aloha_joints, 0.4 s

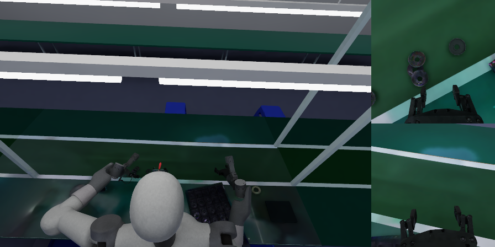R joints -6 16 23 -118 -10 54 48, 468 -323 212, 80 20 -56, 28 -96 5, 70. L joints -47 61 69 -91 -72 48 2, 471 301 65, 39 -18 -90, -42 -91 0, 50. Camera -127 -54 1246, 70 -1 -71, 2 -100 3
[-0.820, 1.064, 1.200, -1.580, -1.257, 0.838, 0.043, 0.71, -0.108, 0.278, 0.408, -2.060, -0.176, 0.939, 0.838, 1.00]

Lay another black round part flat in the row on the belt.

[-0.837, 1.040, 1.200, -1.542, -1.250, 0.868, 0.032, 0.70, -0.108, 0.278, 0.408, -2.060, -0.176, 0.939, 0.838, 1.00]
